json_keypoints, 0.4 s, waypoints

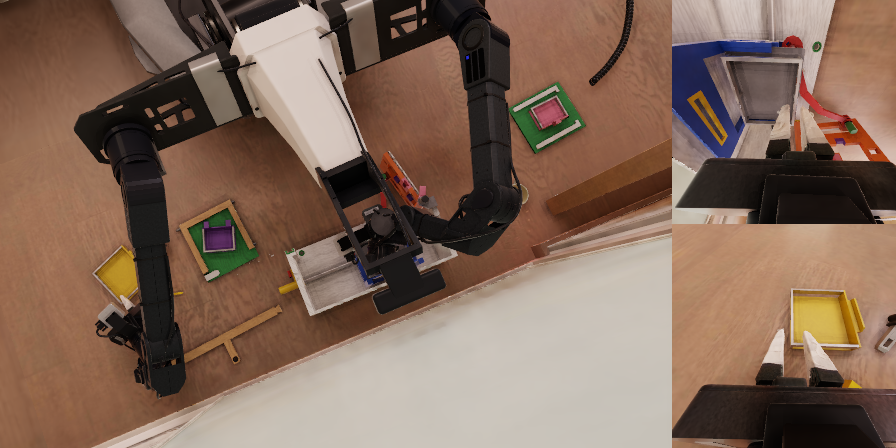R 97 -582 41, -81 -31 -50, -36 93 0, 22. L 207 50 122, -1 1 -100, -100 4 1, 11. Camera 328 -115 1494, -13 6 -99, 42 91 0
{"right": {"points": [193.8, -544.2, 101.1, 104.5, -601.3, 41.1, 89.3, -562.2, 41.1]}, "left": {"points": [207.6, 49.7, 242.4, 191.5, 51.1, 122.5, 222.1, 49.7, 122.3]}}

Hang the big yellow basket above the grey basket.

{"right": {"points": [158.0, -558.8, 78.2, 68.4, -614.7, 17.6, 53.6, -575.5, 17.7]}, "left": {"points": [207.6, 49.8, 242.5, 192.1, 51.2, 122.6, 221.5, 49.9, 122.4]}}
